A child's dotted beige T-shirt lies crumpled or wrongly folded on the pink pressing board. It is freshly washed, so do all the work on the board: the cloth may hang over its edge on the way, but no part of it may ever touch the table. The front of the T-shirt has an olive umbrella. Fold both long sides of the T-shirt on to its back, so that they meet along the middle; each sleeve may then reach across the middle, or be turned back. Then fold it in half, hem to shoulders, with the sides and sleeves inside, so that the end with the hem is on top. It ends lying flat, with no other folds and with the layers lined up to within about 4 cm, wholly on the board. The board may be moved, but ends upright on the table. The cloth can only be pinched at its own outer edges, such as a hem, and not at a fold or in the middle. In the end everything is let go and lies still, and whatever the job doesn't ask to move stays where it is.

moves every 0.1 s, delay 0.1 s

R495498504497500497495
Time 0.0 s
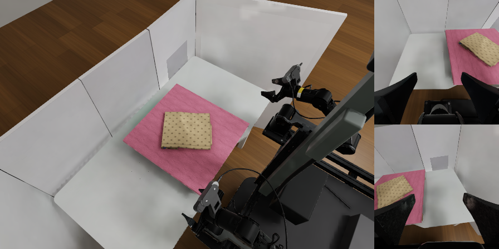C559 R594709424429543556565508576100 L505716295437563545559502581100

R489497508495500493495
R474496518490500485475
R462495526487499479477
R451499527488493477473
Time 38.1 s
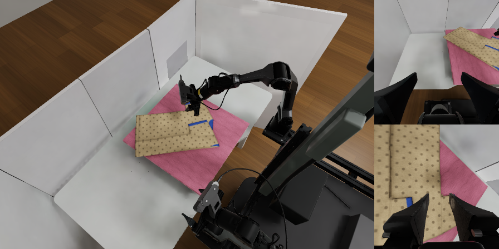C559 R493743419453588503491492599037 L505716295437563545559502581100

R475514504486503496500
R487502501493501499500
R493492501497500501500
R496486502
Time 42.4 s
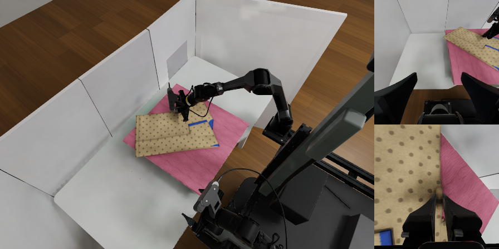C559 R487752419454586522484468593011 L505716295437563545559502581100

R501442479523501507490
R502434467514501507490
R502431458508501507490
R504441448502501506490
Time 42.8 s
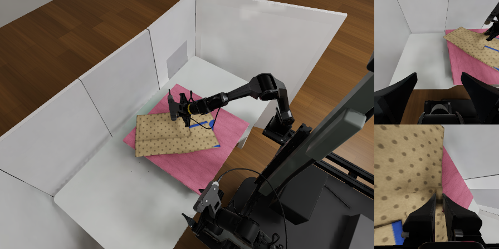C559 R488740409453579538484449585011 L505716295437563545559502581100

R506452441499501505490
R508474440495502504490
R509491441492502503490
R507507454491503503490
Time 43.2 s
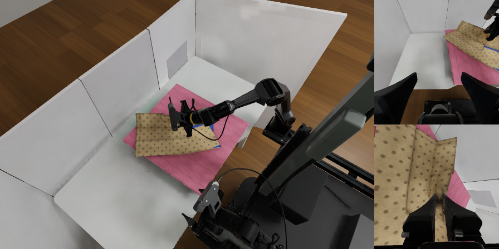C559 R490734389451579536483451585011 L505716295437563545559502581100

R505517466491503502490
R502513481493503502490
R500506489494502503490
R498496494496501504534
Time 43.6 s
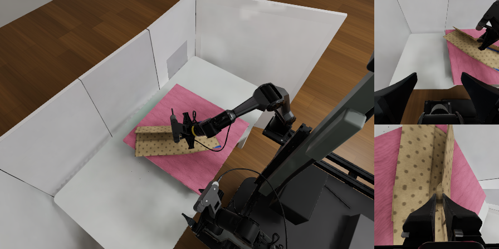C559 R492742381453582532484457589011 L505716295437563545559502581100

R498491495497501504534
R499488492498500503524
R499484488498498504505
R501476486497498505500 L496494503499500499500
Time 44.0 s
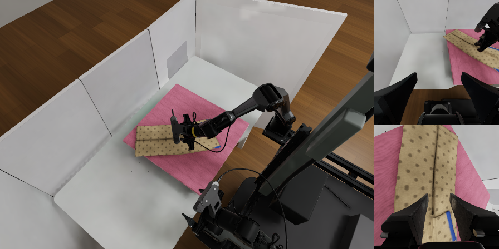C559 R492743380453583530484458589043 L505716295437563545559502581100

R503468485496498507500 L492487505498500497500
R507459505495503507500 L480473513496500495484
R510453525493507508500 L469461521496500493484
R515454549492513507500 L457458529495500493480
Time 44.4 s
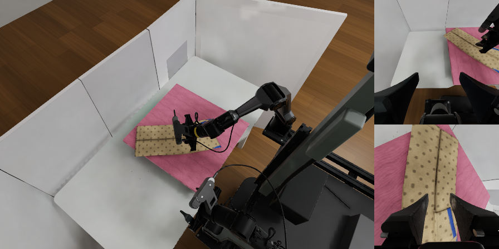C559 R495738380451582528486461591043 L501710298441569542559501581085

R519458566492517505500 L450460534495501492487
R525461572492519505500 L446470540494503493484
R530463572492519505500 L445478545494506493489
R536465569492520505500 L447489551494510494485
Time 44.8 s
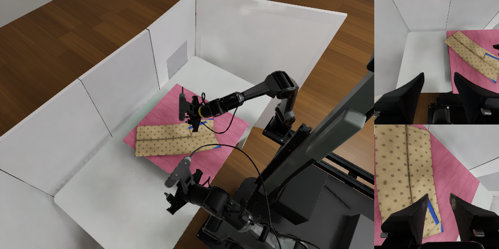C559 R502730403455584531506469595043 L484700310450578537561501579063

R540466566492520505500 L448496553493513495490
R547468562492520505500 L452505556494517496486
R552470560492520506500 L455510558495519496490
R558472555492521506500 L458518560496520497489
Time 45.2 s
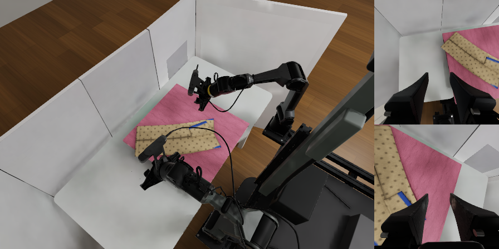C559 R517723425461586533529478593043 L467702326462585536573503569044

R561473551493521507500 L460523560497521497493
R565475545493522508500 L464527559498522498495
R568477541493523509500 L466531558499522498500
R572480533493523510500 L469536556500521498500
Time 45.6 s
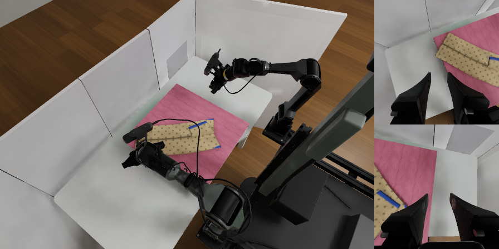C559 R538719442465587535553488584043 L453712344475589539587502550036

R575483527493524510500 L470540555501520499500
R577487518494525511500 L473544552501519499500
R578490512495526512500 L475547550501519499500
R576494503496527513500 L479548545501517499500
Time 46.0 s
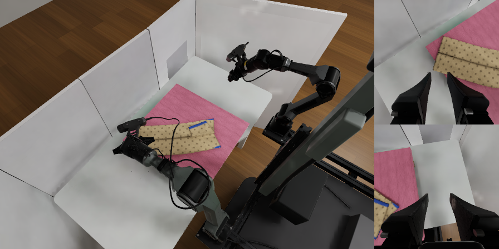C559 R564717451467587537576501564043 L443729360487590541595500530036

R572496497496527514500 L482548541502515499500
R555497494498521512500 L487537532502511500500
R539496493499515509500 L491527524502508500500
R520494494501507506500 L496512515502505501500
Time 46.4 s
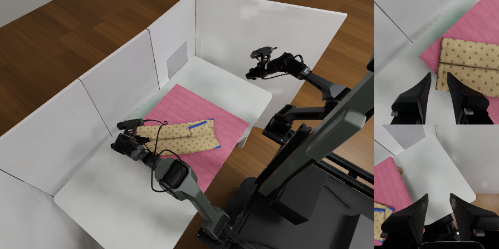C559 R584719450468585542590514541043 L438744370495590542599498516036

R509492496502503504500 L499502510502502501500
R503491498503500502500 L500497508
R501490498503500502500 L500496507
R501490499503500502500 L500496506
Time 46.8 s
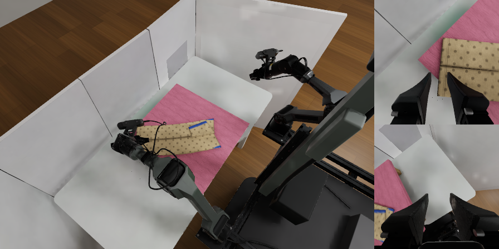C559 R586720449467585542591516538043 L438745371495590543599499515036

R501490499503500502500 L501497506
R500492499 L501499505
R500494500 L501499503
R499495500
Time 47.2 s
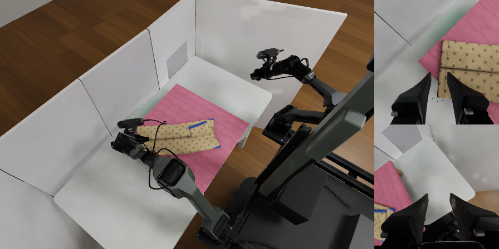C559 R587718449466583544591516539043 L438745372495590544599499515036

R499496501
R499498500
hold
hold
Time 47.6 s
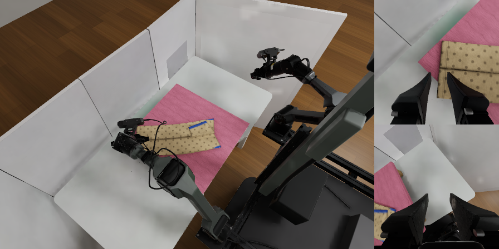C559 R587717449466583544591517539043 L438745372495590544599499515036

hold
L501503509500503500500
L502506519500506500500
L505511527500508499500
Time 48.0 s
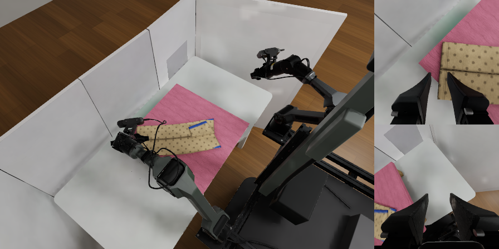C559 R586717449466583544591517538043 L437745377495589545599500512036

L509516529499510498500
L508520519499508498500
L507522508499505498500
L504519500
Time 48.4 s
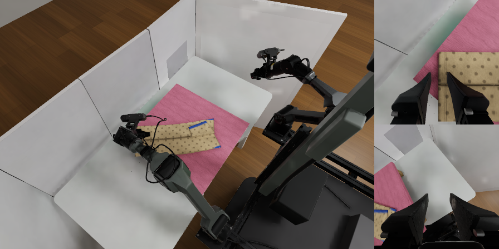C559 R586717449466583544591517538043 L439751383499589545600499504036

L502516498
L502512498
L502510497
L503510496498500498464
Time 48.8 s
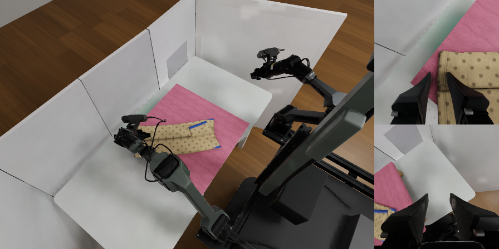C559 R586717449466583544591517538043 L438752384499588547600500504028

L504510495498500498464
L503510495498500499480
L504511495497500498489
L504510495498500498489
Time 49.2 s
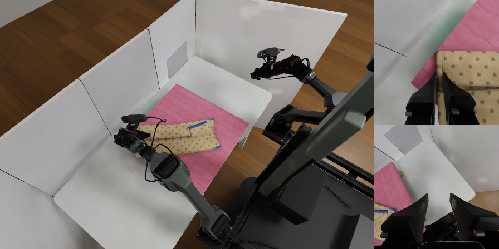C559 R586717449466583544591517538043 L438752384498588547600500504012

L504509496498500498489
L504509496
L504509496497500498490
L504509496497501498490
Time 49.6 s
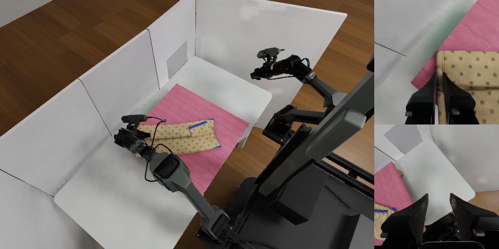C559 R586717449466583544591517538043 L438752384498588547600500505012

L504508496
L504508496
L503508496
L503508496
L503508496
L502502497498500500490
L502497497
L503484497498498501490
L503471498498497502490
L508454498499497503490
L512439500501498505490
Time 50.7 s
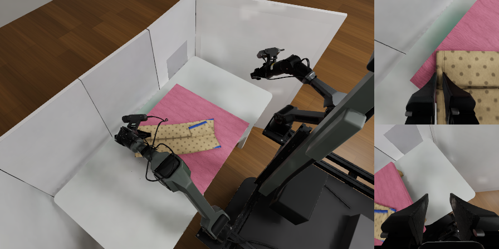C559 R586717449466583544591517538043 L440751382498591542600499507012

L517423505503498507490
L523415507504499509490
L531416508504499510490
L536420507504499511490
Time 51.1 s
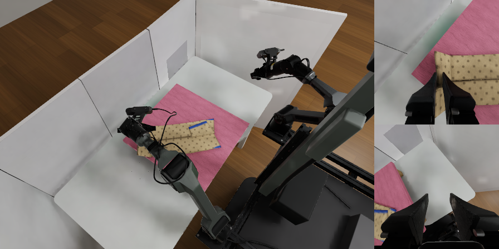C559 R586717449466583544591517538043 L448732383494591540600504507012

L542426506504499512490
L547431505504499512490
L552440504504499514490
L555446504503498515490
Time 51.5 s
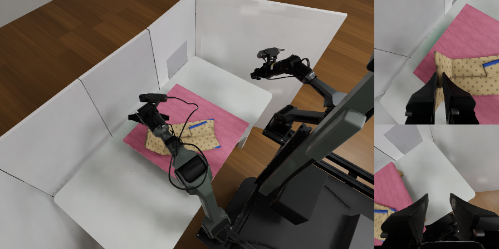C559 R586717449466583544591517538043 L464715385484590540599516505012

L558454504504498516490
L559459505505498517490
L560469504505498516490
L561475506506498515490
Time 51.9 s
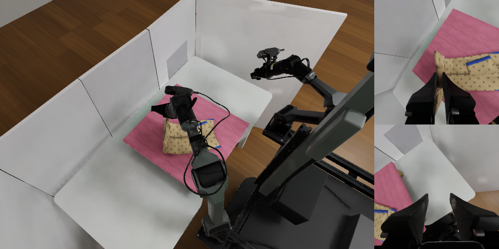C559 R586717449466583544591517538043 L486708387469588537594533503012

L560485505507498515490
L559492504506498515490
L555502503506498516490
L552509504506498517490
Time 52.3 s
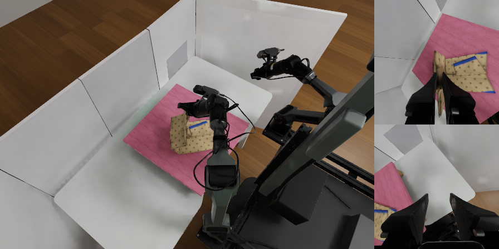C559 R586717449466583544591517538043 L510711389452579538586552502012

L545520505505498516490
L539526505504498514490
L531528504504498512490
L527528504505498510490
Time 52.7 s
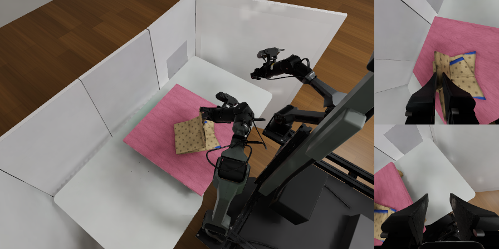C559 R586717449466583544591517538043 L523722390440571538577564501012

L524522504505498505490
L524517504506499502490
L520507504506499499490
L516500504505499497490
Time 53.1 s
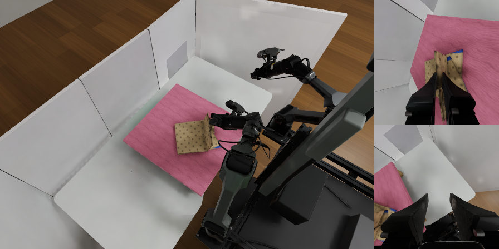C559 R586717449466583544591517538043 L531733390436567539573569501012

L509494504505499497490
L505491504504499498490
L503490504504499498490
L502489504504499498490
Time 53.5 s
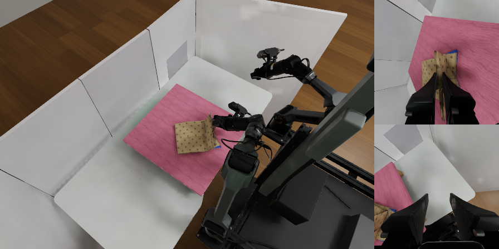C559 R586717449466583544591517538043 L533734390437567539573568501012

L502489504504499498490
L502489504504499498490
L502490504504499498490
L501492502503499498490
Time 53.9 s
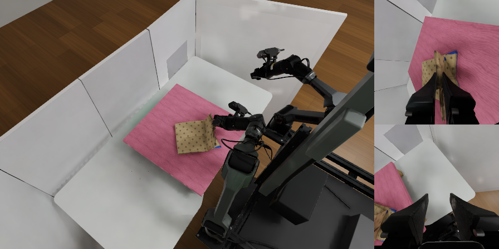C559 R586717449466583544591517538043 L533733391437567540573568503012

L500493501
L500495501
L500495500
L500497500
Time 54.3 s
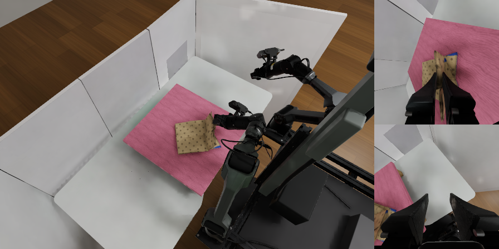C559 R586717449466583544591517538043 L533732391437567541574567504012

hold
hold
hold
hold
L500500500500500500519
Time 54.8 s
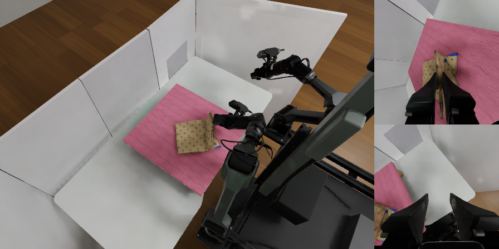C559 R586717449466583544591517538043 L533732391438566541574567504012

L500500500500500500519
L500500500500500500514
hold
hold
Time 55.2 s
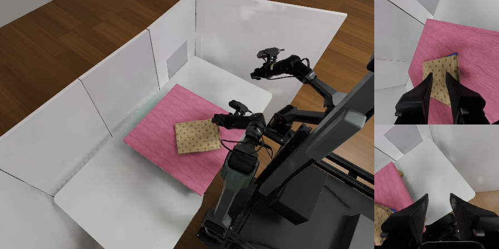C559 R586717449466583544591517538043 L533732391438566541574567504030

hold
hold
L503500500500500500514
L506499500500501500514
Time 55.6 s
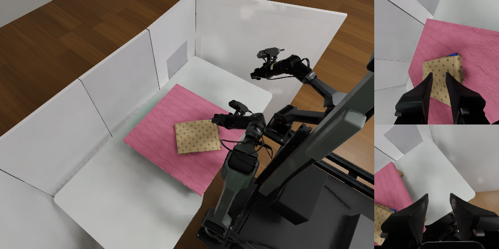C559 R586717449466583544591517538043 L533732391438566541574567504037

L513494501502503499507
L519491501503504498500
L507484497504501496500
L494480494504498494500
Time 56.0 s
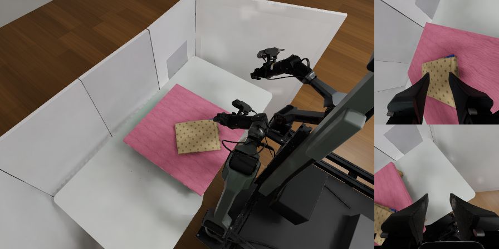C559 R586717449466583544591517538043 L538729391440566545576565504043

L465482487503490491500
L443489481500485490500
L428495474498481489500
L427498470498481489500
